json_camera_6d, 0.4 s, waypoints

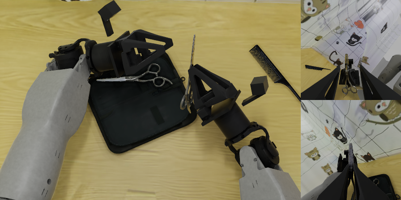R 89 -55 912, -59 -80 -9, 36 -36 86, 12. L 24 -103 900, 91 -12 -40, -32 42 -85, 48. Camera 1003, 0 -34 -94
{"right": {"position": [0.089, -0.055, 0.912], "rotation": [0.720, -0.476, -0.504, 0.364, -0.360, 0.859], "gripper": 0.012}, "left": {"position": [0.024, -0.103, 0.900], "rotation": [-0.270, -0.901, -0.341, -0.324, 0.418, -0.849], "gripper": 0.048}}

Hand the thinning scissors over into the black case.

{"right": {"position": [0.086, -0.066, 0.895], "rotation": [0.754, -0.437, -0.490, 0.327, -0.396, 0.858], "gripper": 0.000}, "left": {"position": [0.029, -0.103, 0.899], "rotation": [-0.292, -0.905, -0.309, -0.336, 0.400, -0.853], "gripper": 0.049}}
